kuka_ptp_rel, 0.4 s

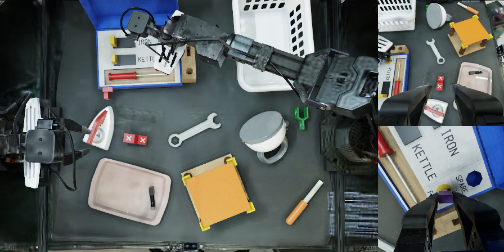R joints -25 39 -26 2 62 -3, 237 61 71, 9 24 -97, 93 -36 -1, 21. L joints -4 -44 35 4 60 -5, -6 208 281, 0 -64 -77, -100 1 0, 28. Camera 0 -2 857, 4 1 -100, 0 -100 -1

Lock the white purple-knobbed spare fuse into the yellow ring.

R: PTP_REL {A1 3.01, A2 2.96, A3 -5.39, A4 -9.46, A5 6.43, A6 40.98}
R: GRIP(0.0)
L: GRIP(28.1)
